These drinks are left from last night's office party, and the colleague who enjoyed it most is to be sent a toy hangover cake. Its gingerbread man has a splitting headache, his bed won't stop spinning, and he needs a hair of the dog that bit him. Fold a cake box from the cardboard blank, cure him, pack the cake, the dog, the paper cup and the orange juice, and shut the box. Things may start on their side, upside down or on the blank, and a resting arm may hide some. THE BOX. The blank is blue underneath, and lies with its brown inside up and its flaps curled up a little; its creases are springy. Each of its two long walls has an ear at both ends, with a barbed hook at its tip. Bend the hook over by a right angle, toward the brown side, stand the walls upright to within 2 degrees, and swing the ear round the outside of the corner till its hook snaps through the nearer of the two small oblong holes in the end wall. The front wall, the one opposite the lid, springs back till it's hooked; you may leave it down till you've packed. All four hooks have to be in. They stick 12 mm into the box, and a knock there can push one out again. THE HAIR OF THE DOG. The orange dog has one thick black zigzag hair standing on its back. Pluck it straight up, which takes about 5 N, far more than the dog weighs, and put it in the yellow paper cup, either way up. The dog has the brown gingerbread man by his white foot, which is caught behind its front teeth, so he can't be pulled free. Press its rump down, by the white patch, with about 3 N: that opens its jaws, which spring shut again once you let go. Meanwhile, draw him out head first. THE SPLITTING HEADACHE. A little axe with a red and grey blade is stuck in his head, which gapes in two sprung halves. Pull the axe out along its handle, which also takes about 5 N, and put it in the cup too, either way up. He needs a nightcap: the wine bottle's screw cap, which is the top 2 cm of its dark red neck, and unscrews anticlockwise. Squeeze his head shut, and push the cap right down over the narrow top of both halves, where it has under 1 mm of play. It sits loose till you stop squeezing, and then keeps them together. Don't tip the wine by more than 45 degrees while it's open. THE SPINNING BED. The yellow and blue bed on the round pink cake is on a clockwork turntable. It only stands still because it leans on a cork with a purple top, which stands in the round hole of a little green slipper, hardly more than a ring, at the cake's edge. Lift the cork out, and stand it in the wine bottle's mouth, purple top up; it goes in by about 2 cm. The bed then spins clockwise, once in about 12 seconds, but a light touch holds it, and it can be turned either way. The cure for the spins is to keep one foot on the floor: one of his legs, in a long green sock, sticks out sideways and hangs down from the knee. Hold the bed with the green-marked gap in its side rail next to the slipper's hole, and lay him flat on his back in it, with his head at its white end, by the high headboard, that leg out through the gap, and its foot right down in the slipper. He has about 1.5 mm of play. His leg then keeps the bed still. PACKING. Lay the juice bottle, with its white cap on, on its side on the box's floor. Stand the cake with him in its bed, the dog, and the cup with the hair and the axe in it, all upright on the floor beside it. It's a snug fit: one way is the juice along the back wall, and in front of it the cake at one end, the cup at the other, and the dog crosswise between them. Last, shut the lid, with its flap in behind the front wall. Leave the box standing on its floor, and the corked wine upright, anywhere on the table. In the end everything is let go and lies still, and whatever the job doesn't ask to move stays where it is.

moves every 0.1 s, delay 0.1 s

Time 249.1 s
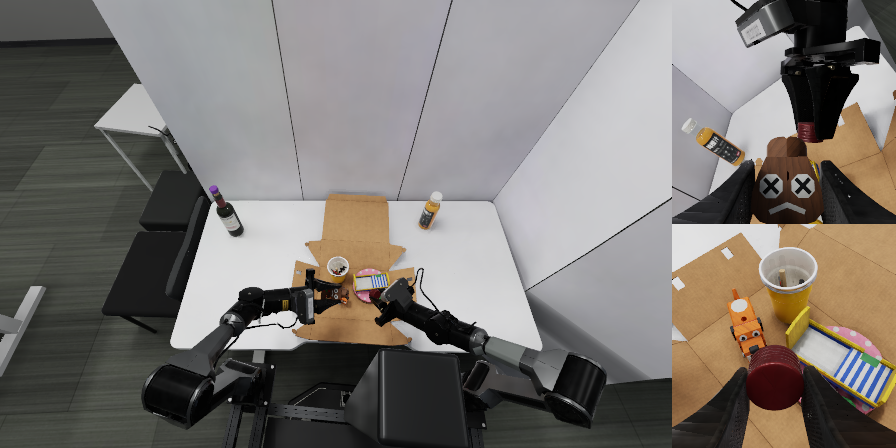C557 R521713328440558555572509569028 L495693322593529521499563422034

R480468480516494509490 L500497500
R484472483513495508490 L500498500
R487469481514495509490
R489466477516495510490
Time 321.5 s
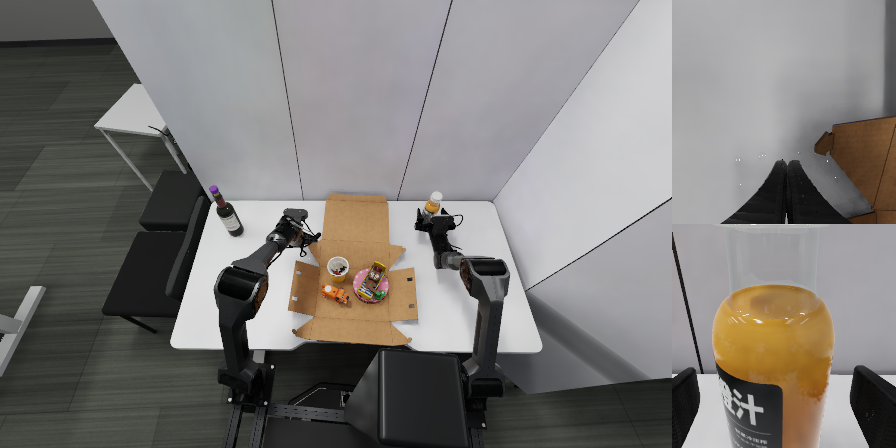C557 R582731418497512599600501503084 L458732385498594533600504495000

R500504500
R500503500
R501503500499501499460
R500503500499501499460
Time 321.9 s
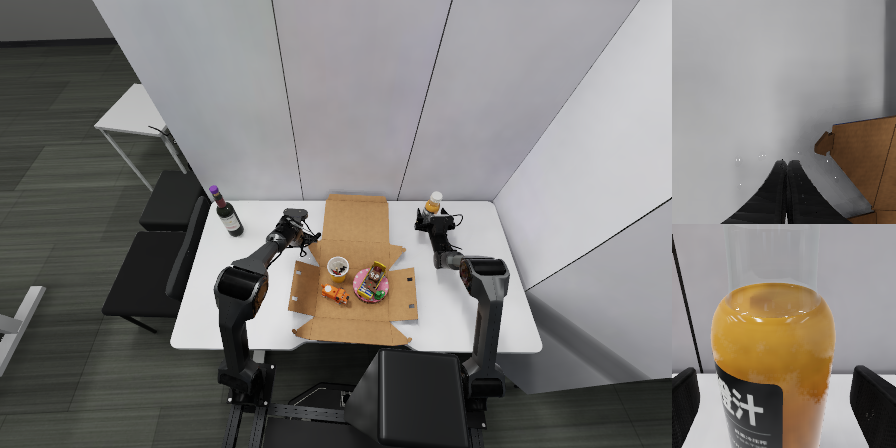C557 R582732418497512599600501503078 L458732385498594533600504495000

R500503500499500500460
R501503500499500500460
R501503500499500500460
R501503500499500500460
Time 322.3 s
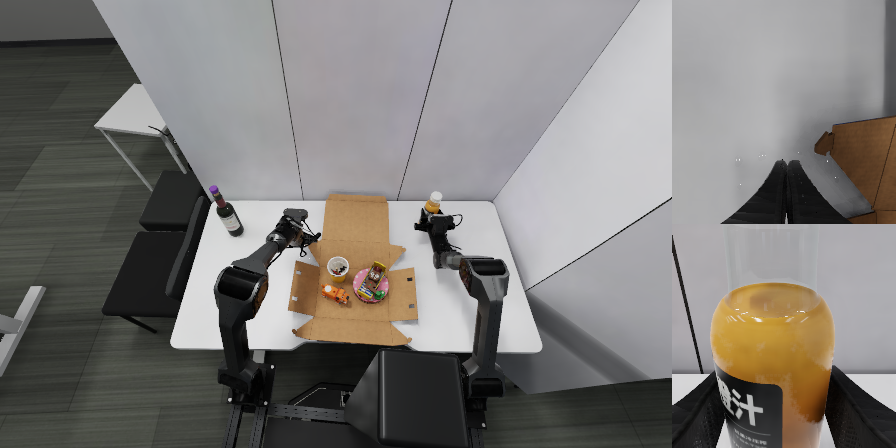C557 R582732418498512599600501502052 L458732385498594533600504495000

R501503500
R501503500
R501503500
R501503500
R501503500
R501502499
R500502499
R500502499
R500502499
R500502499
R500502499
R500502499
R500502499
R500502499
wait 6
R500477495500500500490
R500452489501500500490
R499433484
R499413485506500500490
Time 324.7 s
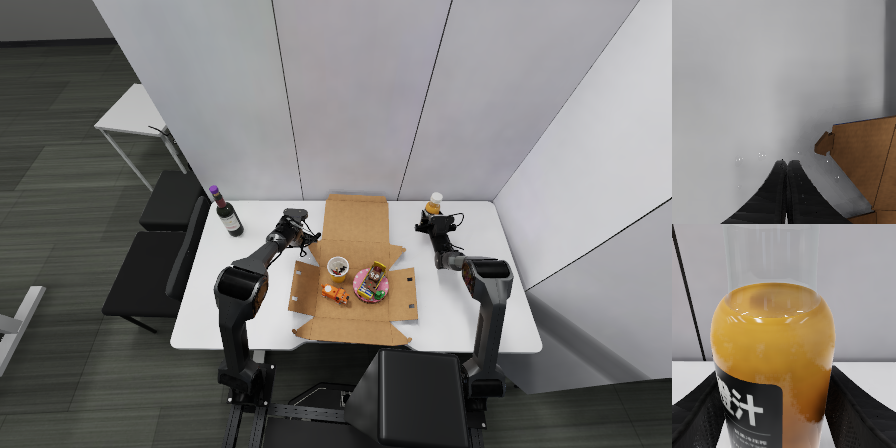C557 R582731415497520598600501502052 L458732385498594533600504495000

R499420494510500500490
R487423493509497499490
R476428487505494497490
R464444484501491496490
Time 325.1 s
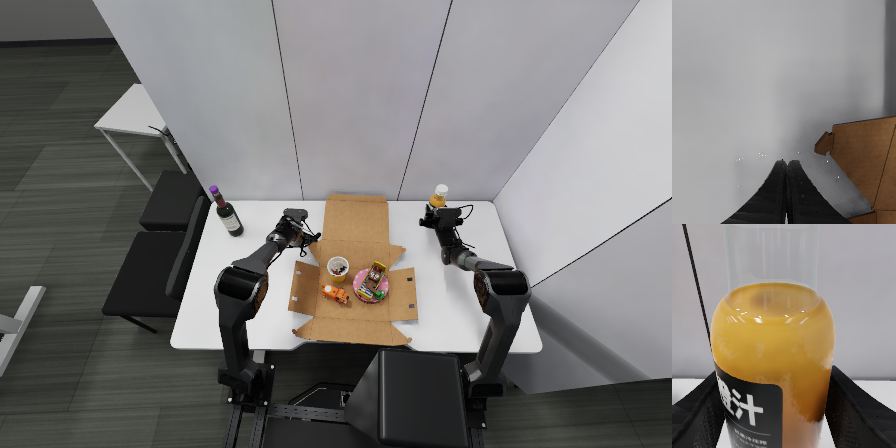C557 R580715410496523597600501504052 L458732385498594533600504495000

R457455486501489495490
R455467488500488494490
R469472493503492496490
R470472492503492496490
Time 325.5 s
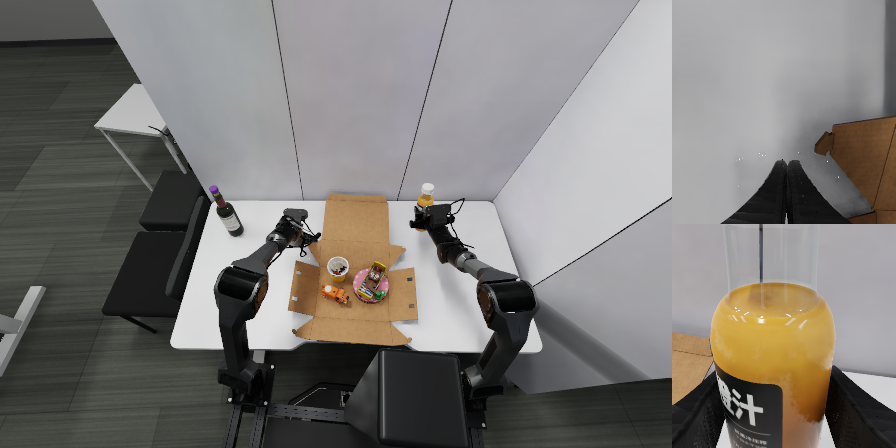C557 R567710405486534593599497516052 L458732385498594533600504495000

R467469491504491497490
R462468488503490496490
R470467493505492498490
R470468491504491497490
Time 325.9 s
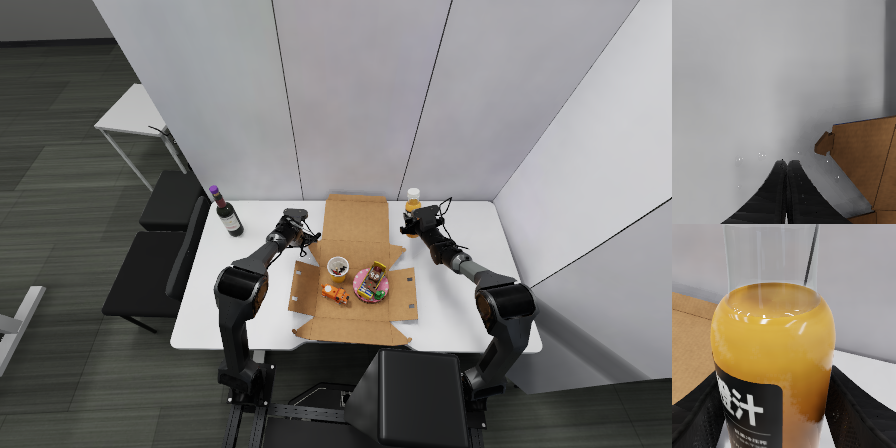C557 R557712400479542588596494526052 L458732385498594533600504495000

R467468488504490497490
R464468485503489496490
R460468482502489496490
R460468480502488495490
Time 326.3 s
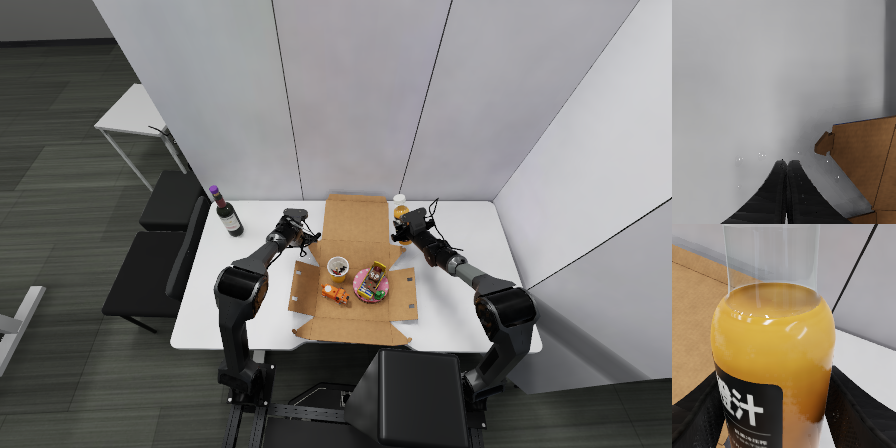C557 R548713393473551581592489538052 L458732385498594533600504495000

R463468481502489496490
R465468479502489496490
R467468477502489495490
R470469479503489495490
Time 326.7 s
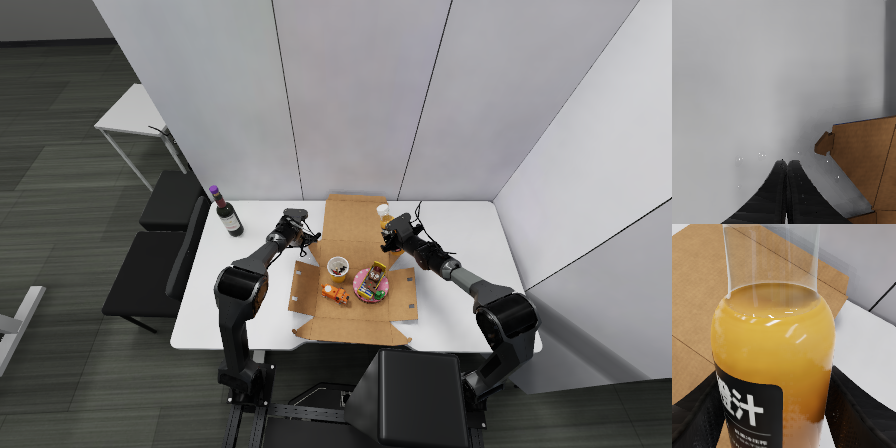C557 R537714383468562572585486551052 L458732385498594533600504495000

R471470477503489495490
R471471475502489495490
R474471478502490496490
R476472475502489495490
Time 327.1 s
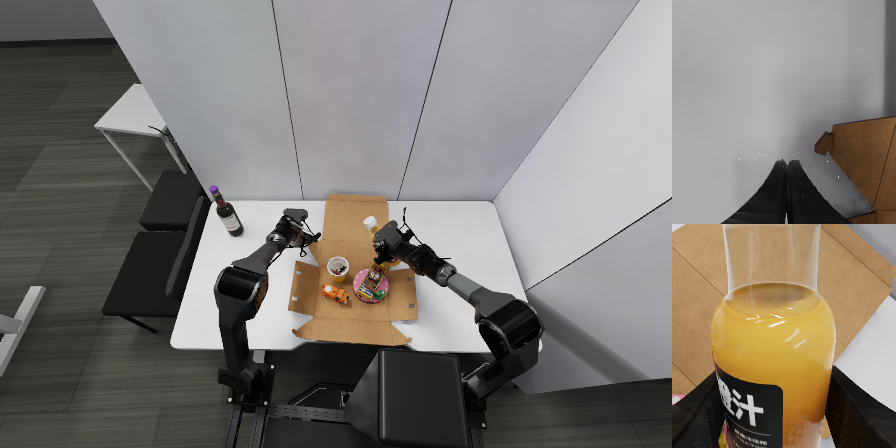C557 R530714373467571562576481563052 L458732385498594533600504495000

R477474472501489493490
R479474477502490495490
R481475474502489494490
R483476471501489493490
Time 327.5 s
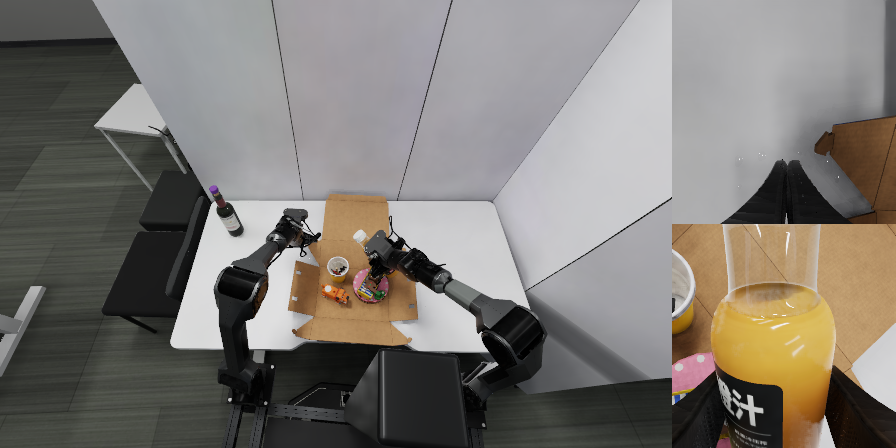C557 R525714362469580552565478572052 L458732385498594533600504495000

R486476477502490494490
R487478475502490493490
R489480471501489491490
R490480479502491494490
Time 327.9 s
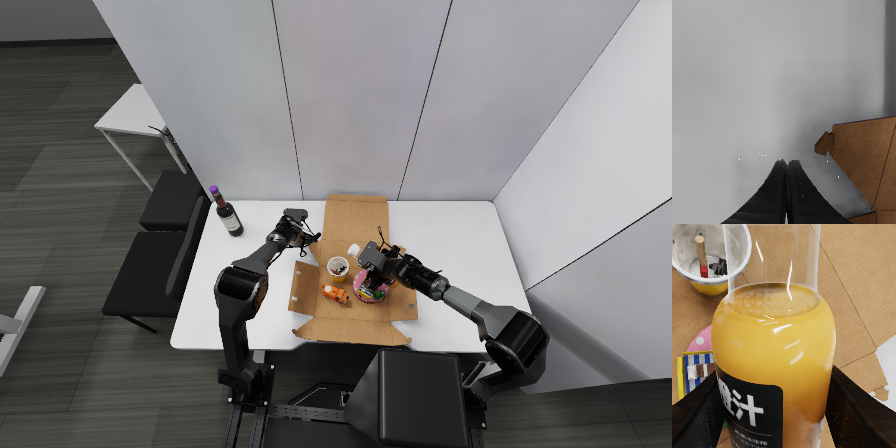C557 R523714351475587544554475580052 L458732385498594533600504495000

R493481475501490492490
R494482472500489490490
R499483467500488487490
R501485465499488485490
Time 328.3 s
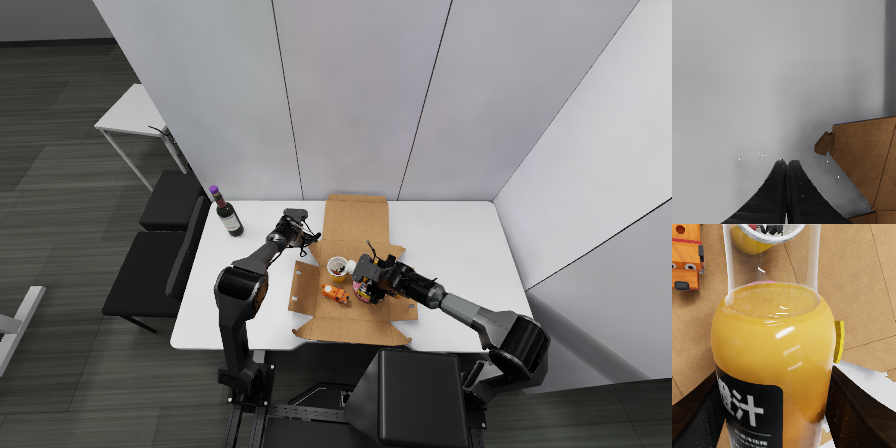C557 R523714340485592536540473587052 L458732385498594533600504495000

R504486467499488484490
R506487469499489484490
R506491471499489484490
R506495473499489484490
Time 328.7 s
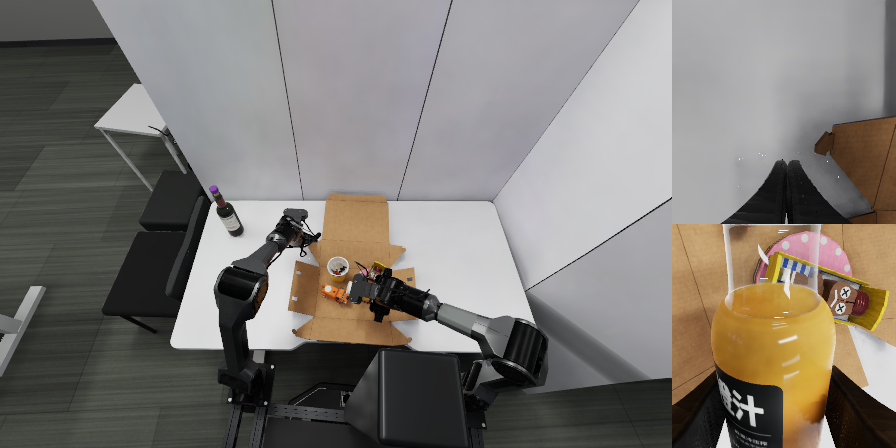C557 R526714327502596529523471593052 L458732385498594533600504495000

R495508484500492488490
R485520494501495492490
R480523501501497496490
R475524505
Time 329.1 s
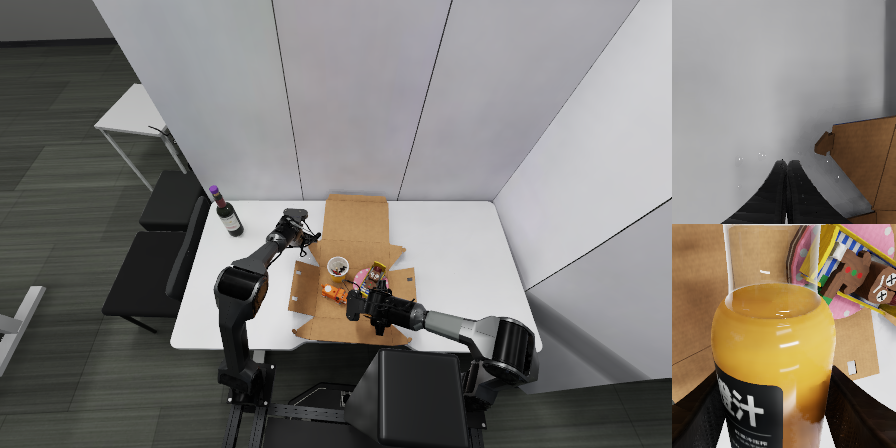C557 R526720321516595526509472596052 L458732385498594533600504495000

R471525508503499503490
R473519508503499505490
R471521509503499505490
R470523509503499505490
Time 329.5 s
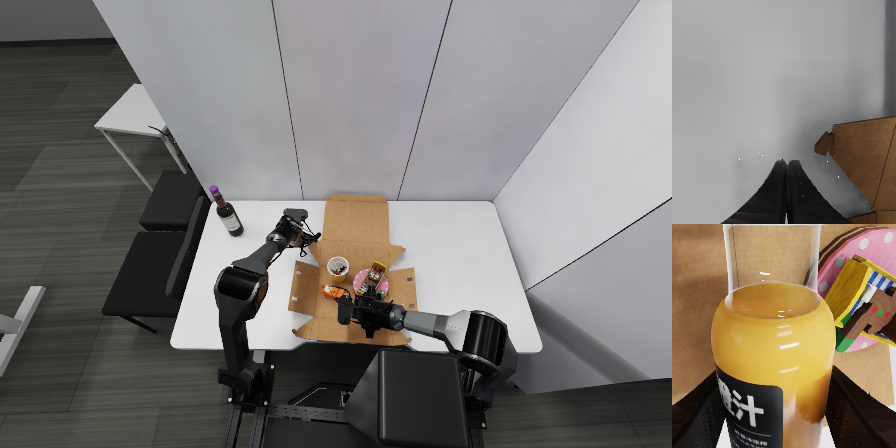C557 R521730322518595526508472596052 L458732385498594533600504495000

R474518508503500505490
R478516508502500505490
R481515508502499505490
R484508508502499505490
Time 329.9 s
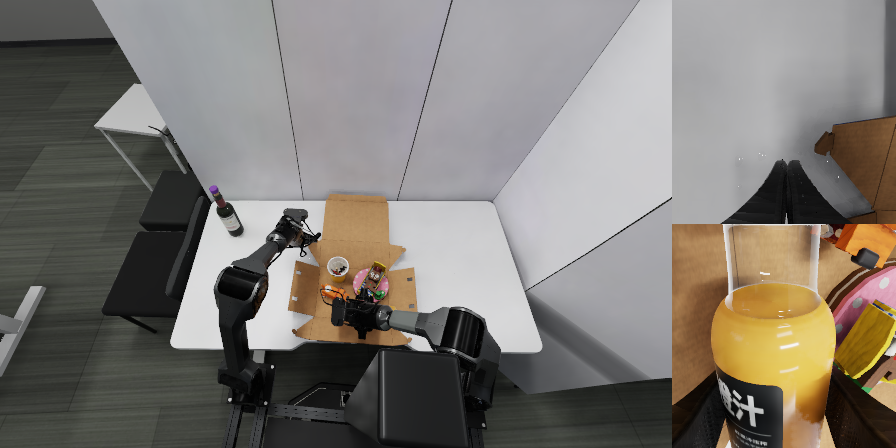C557 R516739323518595526508472596052 L458732385498594533600504495000

R487507508502499505490
R489507508502500504490
R490504507502500504490
R492504508502500504490
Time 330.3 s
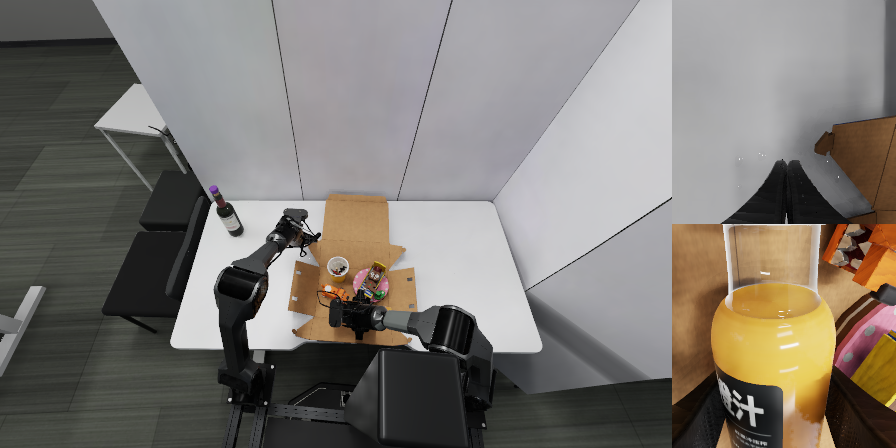C557 R514744324517595526507472596052 L458732385498594533600504495000

R493503509502500504490
R493503509502500504490
R495502507502500503490
R495501507502500503490
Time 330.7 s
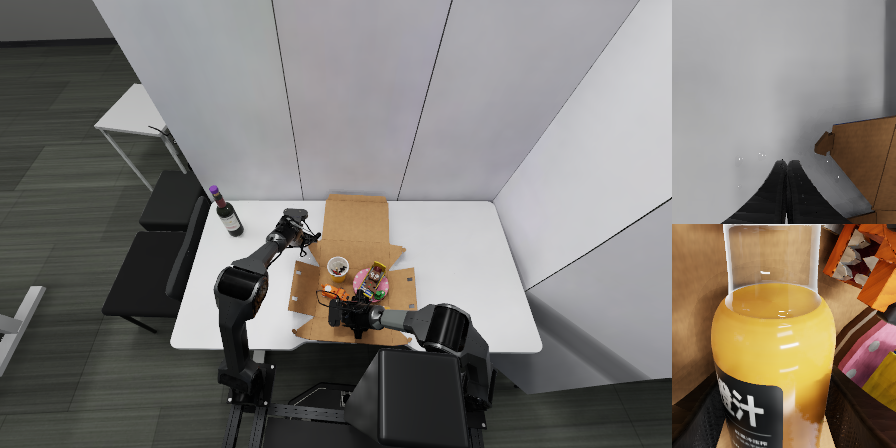C557 R514747325516595527507472596052 L458732385498594533600504495000

R495501508502500503490
R495501510501500503490
R495500509
R495500508
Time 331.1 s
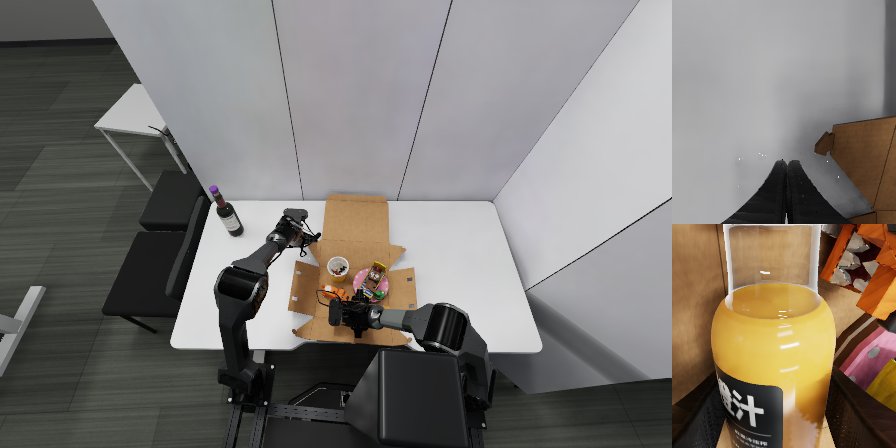C557 R514748326516595528507471595052 L458732385498594533600504495000

R495500506
R495500506
R495499505
R495499505
R495499505
R495500505
R495499505
R495499505
R495500505
R495499505
R495499505
R495499505
R495499505
R495499505
R496499504
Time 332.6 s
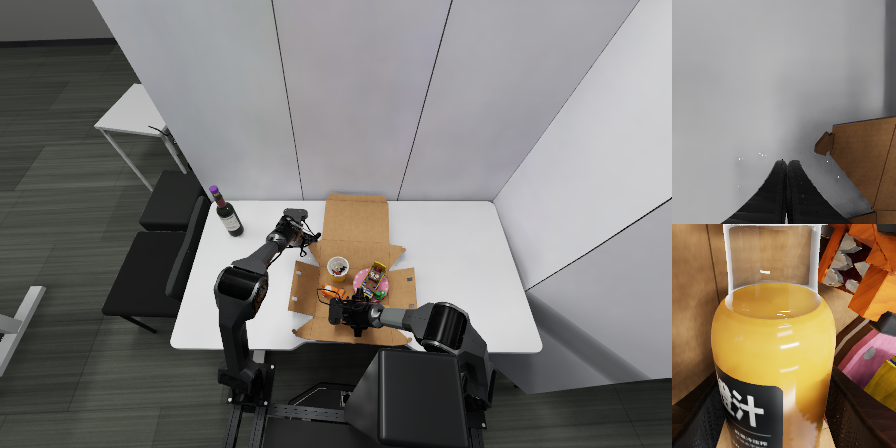C557 R514748327515595528508471595052 L458732385498594533600504495000

R497499503
R498499502
R498499501
R498499501
R498499501
R498499501
R498499501
R498499501
R498499500
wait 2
R499500500500500500514
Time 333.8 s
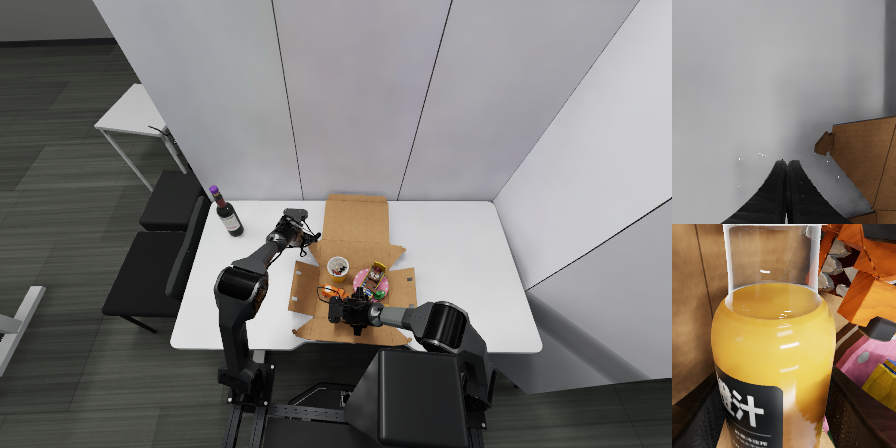C557 R513748328515595528508471595052 L458732385498594533600504495000

R499501500500500500512
R497487495500500500511
R496473489
R504458487
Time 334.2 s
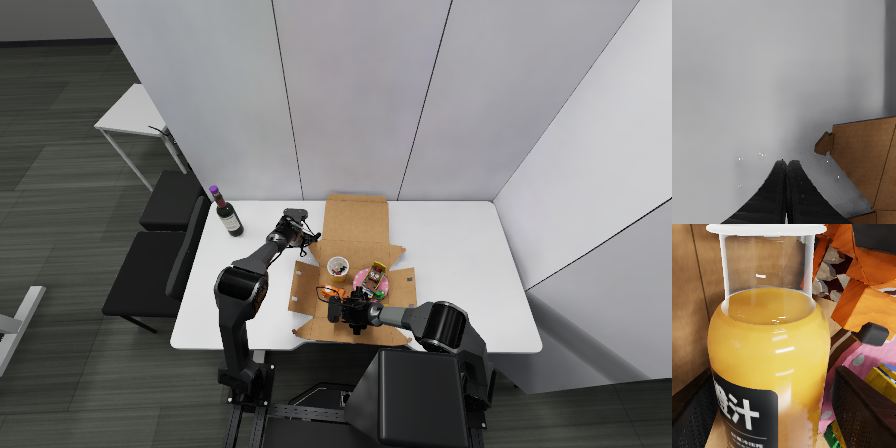C557 R513748328514595528508470595063 L458732385498594533600504495000

R512449484
R526452493499506502500
R537458502499511503500
R536475512498516505491
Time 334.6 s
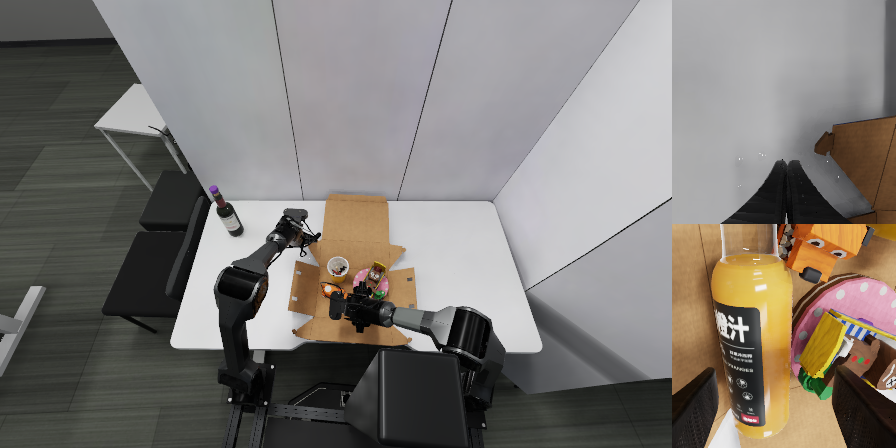C557 R515732327512594530510468594063 L458732385498594533600504495000

R531489519498521506491
R523499522498523508489
R519502523499524509493
R516501524499524510490
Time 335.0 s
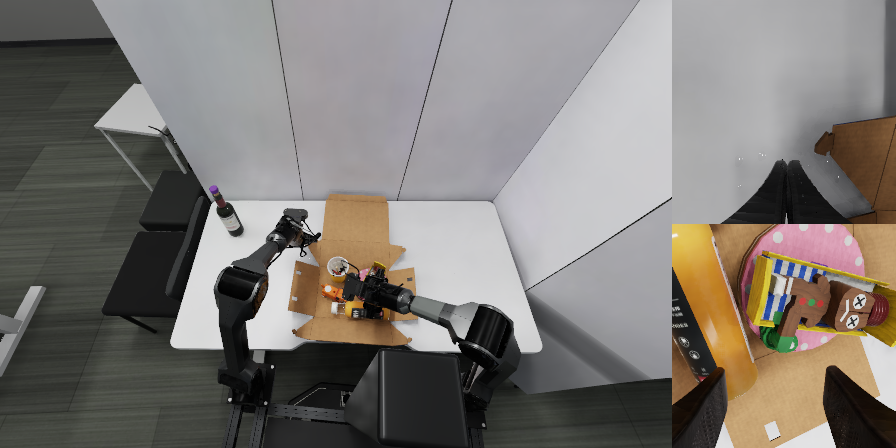C557 R524727334513595528528469591053 L458732385498594533600504495000

R514500525500524511493
R514500526501524511491
R515501527501524511494
R516502527501524511490
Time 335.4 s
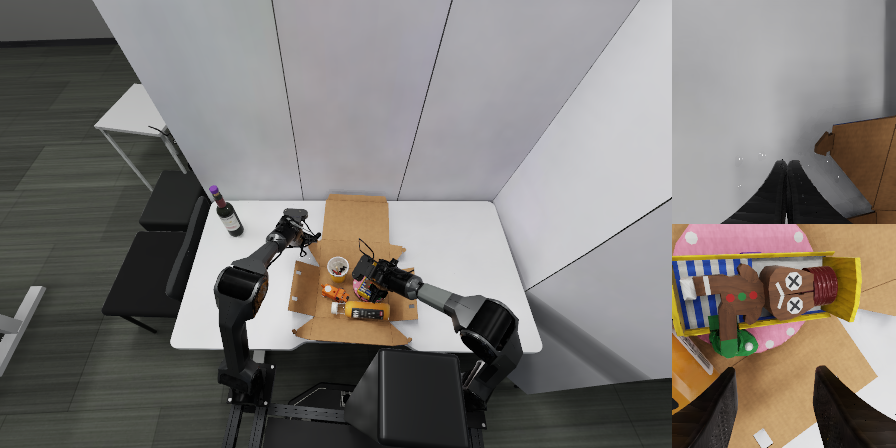C557 R532727344511596527556471578040 L458732385498594533600504495000

R517502527501525511493
R518501527502525511490
R519501527502524511493
R521501526502524511491
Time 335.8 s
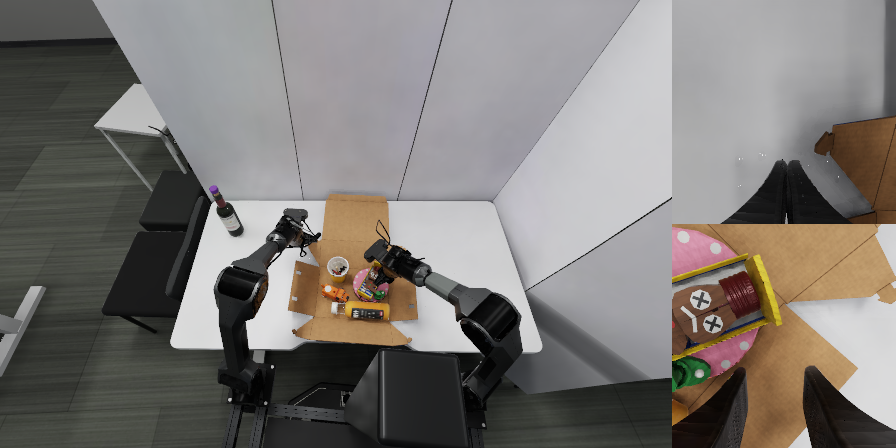C557 R539727354509596528576475560029 L458732385498594533600504495000

R522501526502524511494
R524501526502524511490
R525501526503524511493
R527501525503524511491
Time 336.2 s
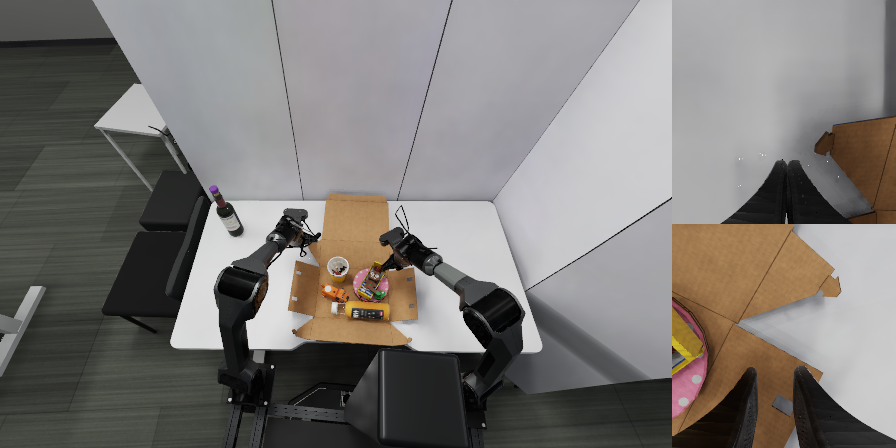C557 R548727363507595530591481537018 L458732385498594533600504495000

R527500524503524511494
R517500515502517508500
R515500513502515507500
R514501511502514507500
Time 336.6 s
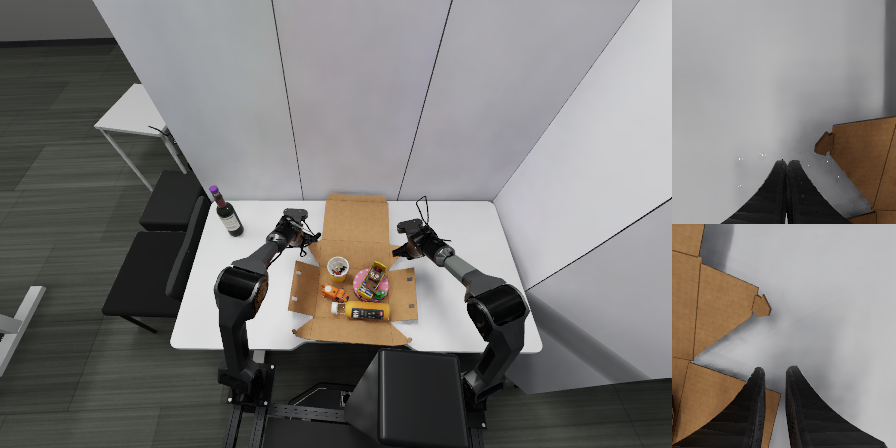C557 R557728370507594532598487516011 L458732385498594533600504495000

R513501511502514507500
R511501510501512506500
R503504507501509505490
R497507505501507505489
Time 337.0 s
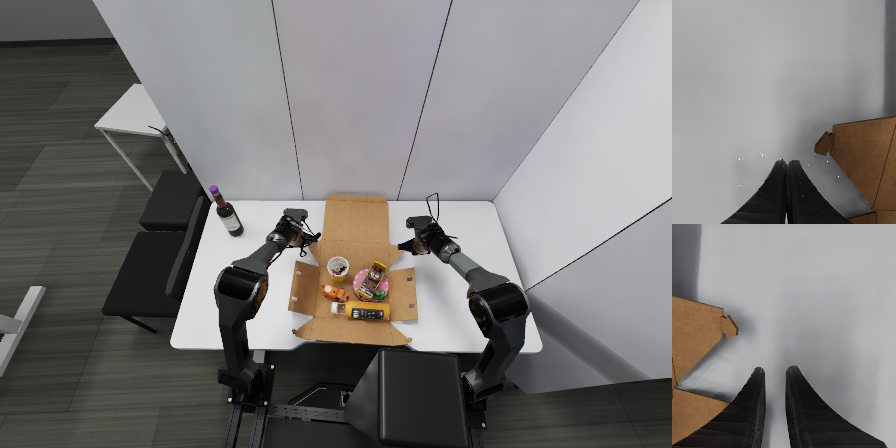C557 R563728374508594534600491502006 L458732385498594533600504495000

R494509504501506505500
R494509503500506504500
R494509503500506503500
R494509503500505503500
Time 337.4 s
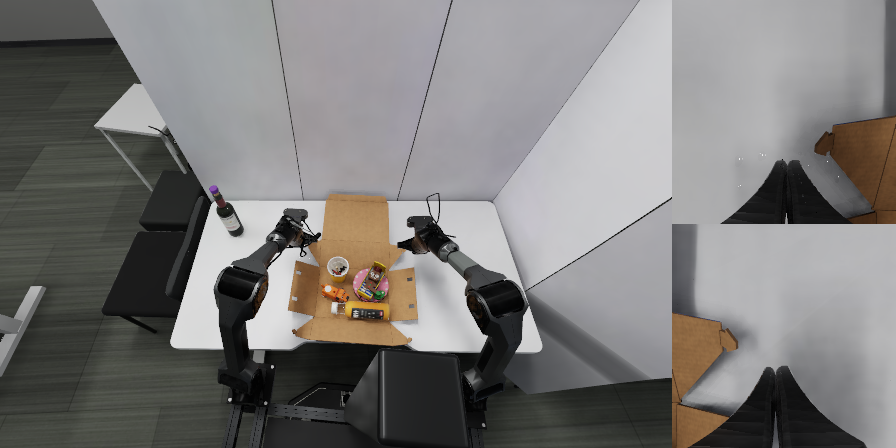C557 R562731375507594534600494496000 L458732385498594533600504495000

R494508503501505503500
R495504502501503502500
R496501501
R497500500
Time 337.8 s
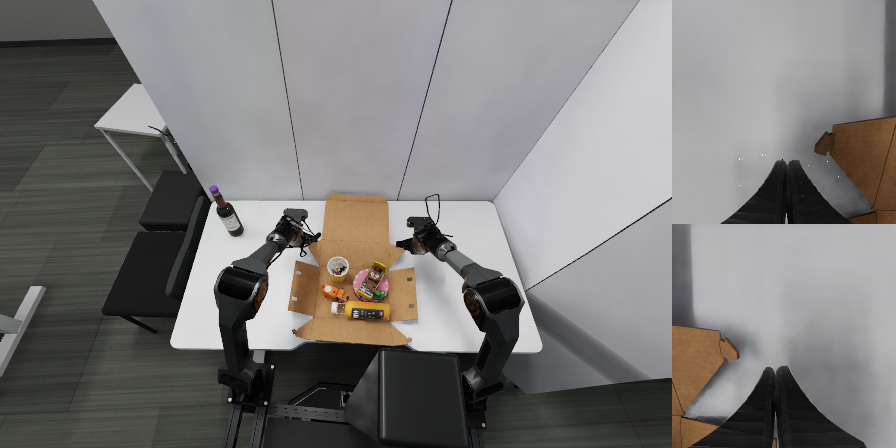C557 R562733376507594534600496492000 L458732385498594533600504495000

R496500500
R496500499
R496500499
R497500499
R497500499
R497500499
R496500499
R497500499
R497500499
R497500499
R497500499
R498500499
R498500499
R498500499
R498500499
R498500499
R498500499
R498500499
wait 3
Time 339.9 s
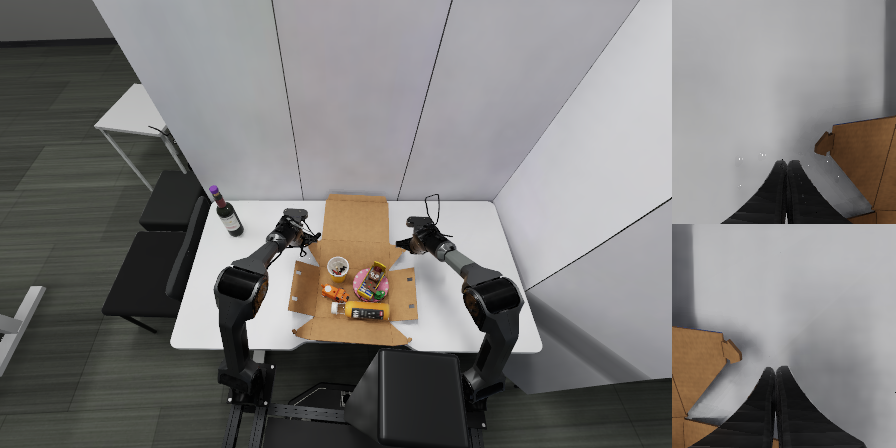C557 R561733377507594535600496491000 L458732385498594533600504495000

hold
R499514505 L501513505
R499527510 L501527510
R496533513 L504534514
R494532514 L507536514
R490518510 L512523509
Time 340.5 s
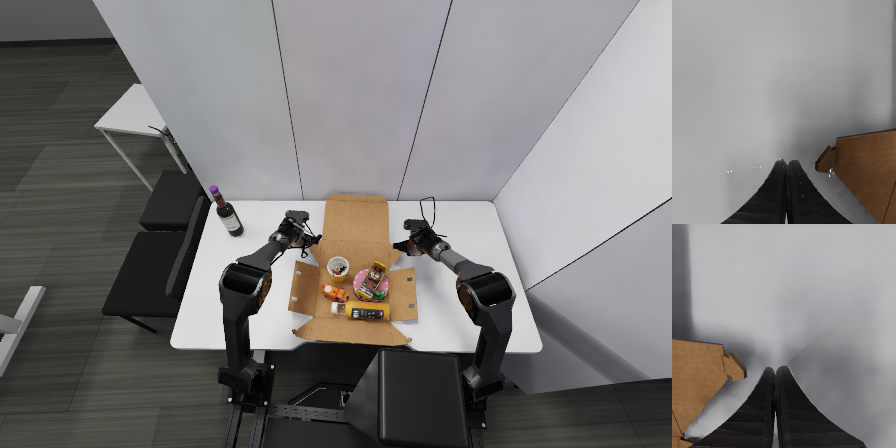C557 R560741379506594533600497491000 L459739387498594533600504494000

R487506507 L515511505
R485498503 L518503501
R485496502 L519500500
R486498501 L518502499
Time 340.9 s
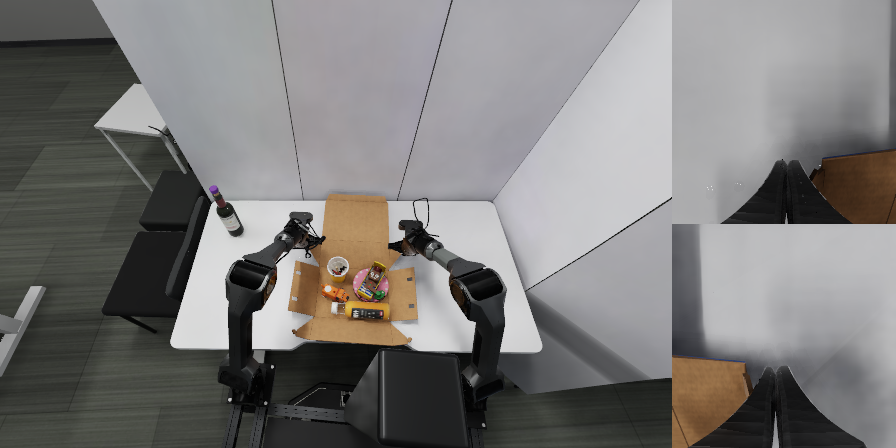C557 R556744381506594535599497490000 L462742389498594534600504495000

R489499500 L517504498
R493500500 L511506497
R494500500 L508506497
R505498498 L497504496
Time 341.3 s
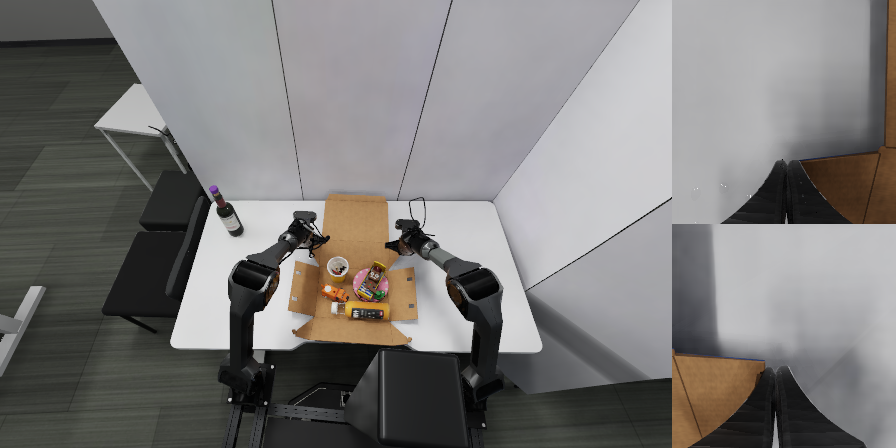C557 R554743381507594534599496489000 L465741390498594535600504496000

R516496496 L486502495
R525496486 L475502485
R532496476 L468500477
R526497480 L477500481
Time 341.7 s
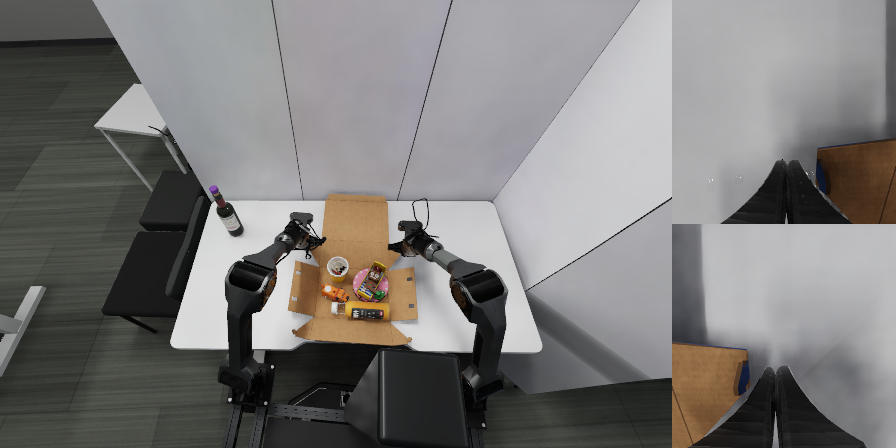C557 R557743379507594535600496491000 L462741388497594533600505495000

R520499475 L483502476
R517501469 L485503470
R518502461 L484504462
R515501473 L488504473
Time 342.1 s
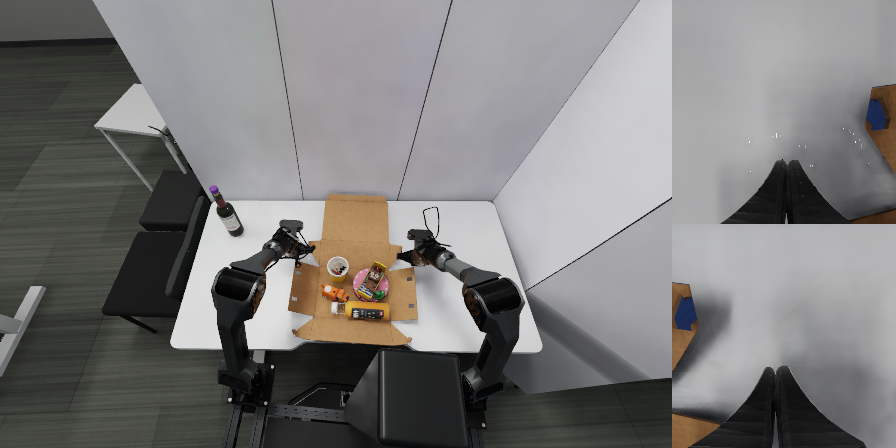C557 R564743368506594534600497491000 L453741378497594533600504495000

R513501472500499503500 L490504472500501496500
R512502468500497507500 L490505468500503493500
R510502469500497508500 L491505469500503492500
R504503473500496513500 L497506473499505487500
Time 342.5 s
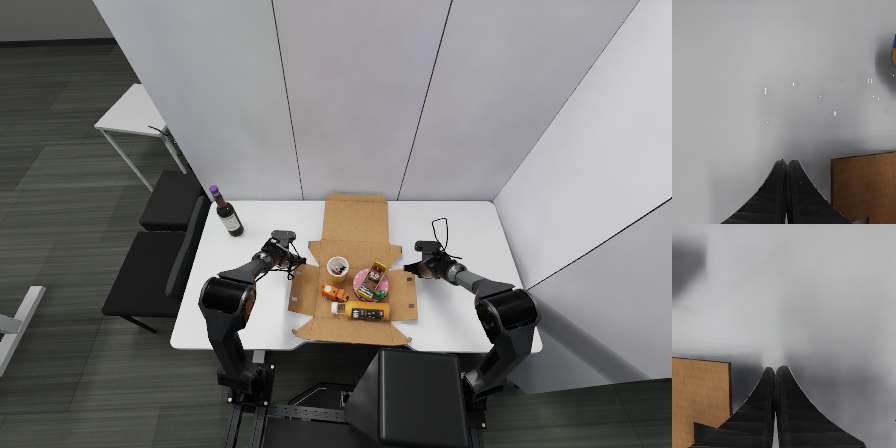C557 R567743358502594534600501493000 L449742368502595532600500493000

R498503477500495517500 L502505477499506483500
R495503479501493520500 L506505478499508479500
R494503480501492521500 L508505478499508478500
R493503481501492522500 L510505478498508477500
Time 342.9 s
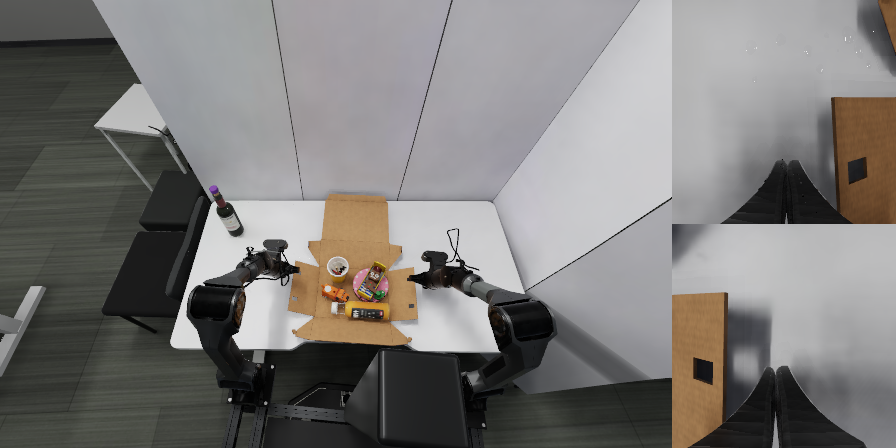C557 R566745350482593533598519498000 L448743361521593531597482487000

R492502481501491524500 L512505477497509477500
R492500486501493517500 L511504482497507483500
R490500486501493516500 L510506482497506484500
R492503485499495515500 L509506482497505485500
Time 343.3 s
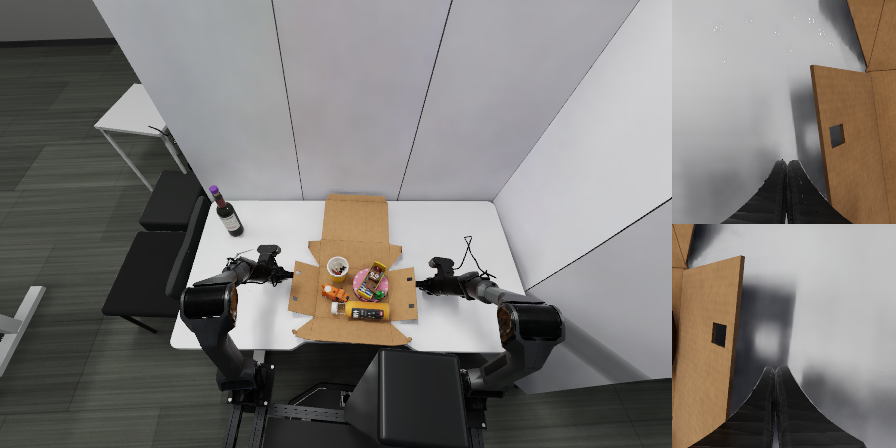C557 R565745346461586534592539506000 L449742357542586528590462481000

R492504484499494515500 L509507481496506485500
R493502488499496512500 L508505485497504488500
R493501490499496510500 L508505486497504489500
R494501489499496511500 L508505486497504489500
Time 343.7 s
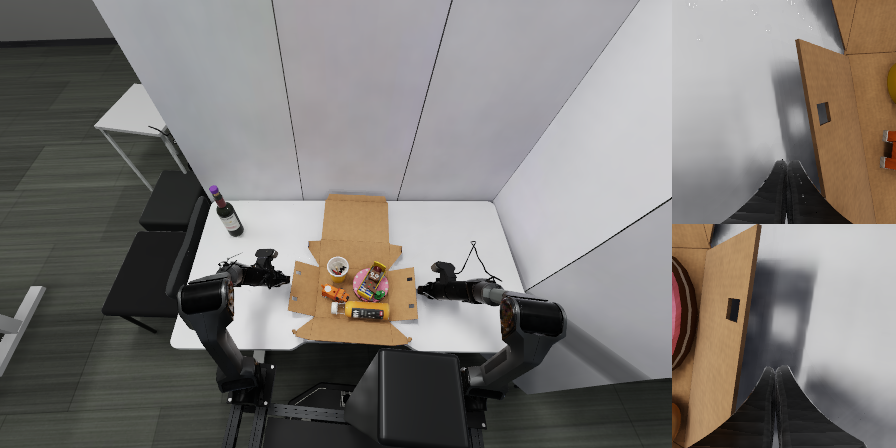C557 R563745343449580532586550510000 L450743353554581524584451477000

R493502488499496512500 L509505485496504488500
R493501487499496513500 L509504484496504488500
R493500489499497511500 L509503485496504489500
R494499491499498508500 L508503488497502491500
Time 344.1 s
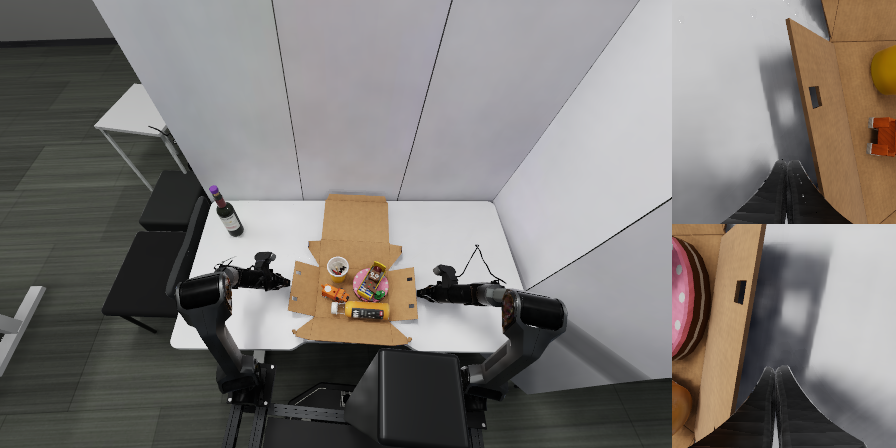C557 R562746341441575530580558513000 L451744351562576521578443475000

R495499494500499505500 L507503491498501494500
R496499495500499504500 L506502493498501496500
R496499496499499504500 L505502494498501496500
R496499496499500503500 L505502494497500496500
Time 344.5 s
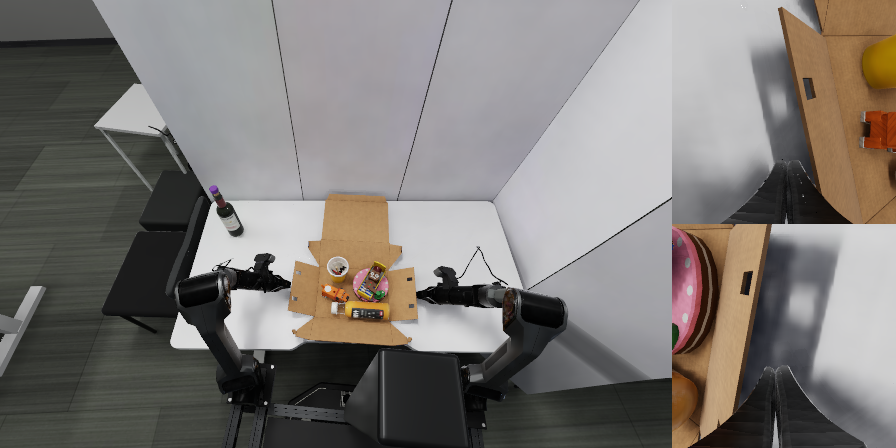C557 R562746340438573529578561515000 L451744350565574520576440474000

R496499497499500503500 L505502494497500497500
R497499497499500503500 L505502494497500497500
R497499497499500503500 L505502494497500497500
R497499497499500503500 L505502494497500497500
R497499497499500503500 L505502494497500497500
R497499497499500503500 L505502494497500497500
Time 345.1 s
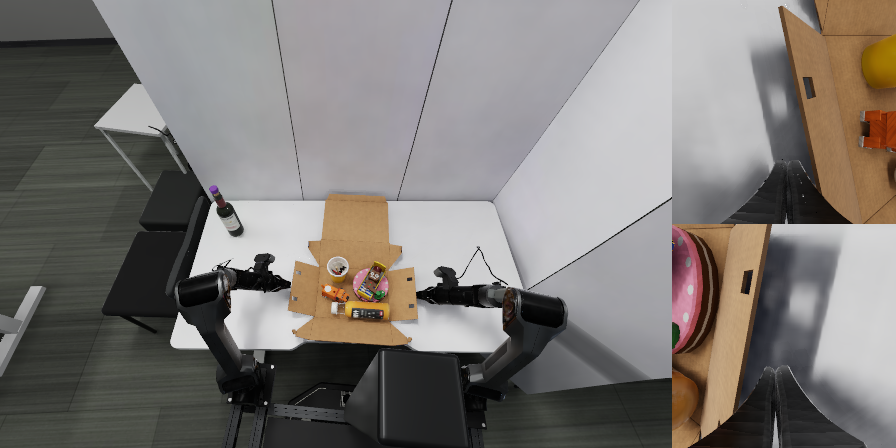C557 R562746340438572529578561515000 L451744350565573520576440474000

R497499497 L505502495498500497500
R498499498 L504501496
R499500498 L502501498
hold
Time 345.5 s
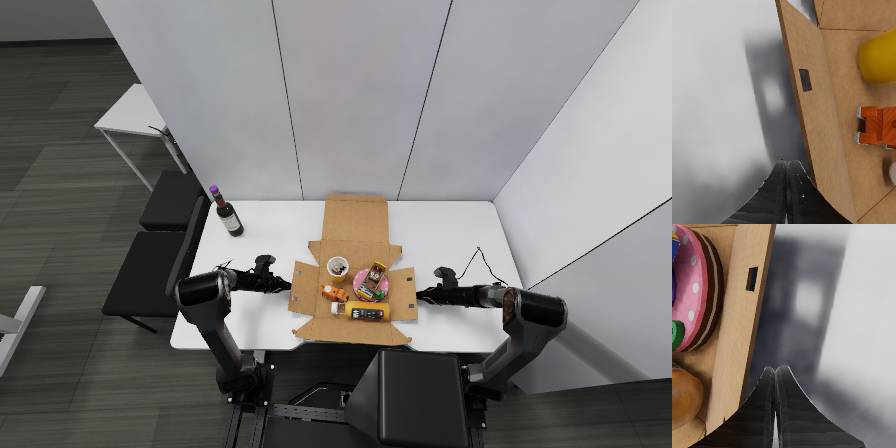C557 R561746339436571529577563514000 L452745348566573518575438475000

hold
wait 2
R491500501500500498500 L509500499500500502500
R483500502500501496500 L517500499500499505500
R480492503500503491500 L519492500501497510500
